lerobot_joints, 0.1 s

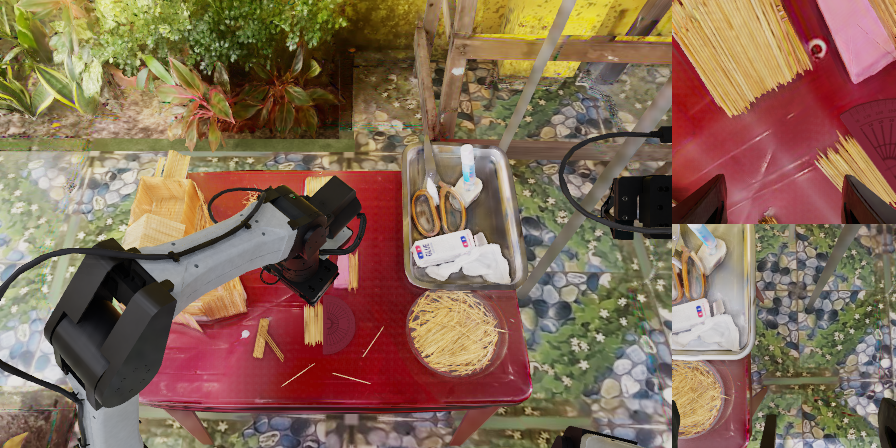R joints -13 76 98 -84 -5 -11, 270 -359 317, 48 -2 -88, -2 -100 1, 98. L joints -42 112 82 -57 -6 -5, 291 73 59, 12 4 -99, -60 -80 -10, 58. Camera -52 14 856, 49 0 -87, 0 -100 0
{"right_j1.pos": -13.4, "right_j2.pos": 75.8, "right_j3.pos": 98.3, "right_j4.pos": -84.1, "right_j5.pos": -5.4, "right_j6.pos": -11.1, "right_grip.pos": 100, "left_j1.pos": -42.0, "left_j2.pos": 111.9, "left_j3.pos": 82.0, "left_j4.pos": -56.7, "left_j5.pos": -6.3, "left_j6.pos": -4.8, "left_grip.pos": 59}

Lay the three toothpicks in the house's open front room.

{"right_j1.pos": -13.4, "right_j2.pos": 75.8, "right_j3.pos": 98.3, "right_j4.pos": -84.1, "right_j5.pos": -5.4, "right_j6.pos": -11.1, "right_grip.pos": 100, "left_j1.pos": -44.1, "left_j2.pos": 107.5, "left_j3.pos": 74.1, "left_j4.pos": -53.2, "left_j5.pos": -8.1, "left_j6.pos": -34.0, "left_grip.pos": 53}
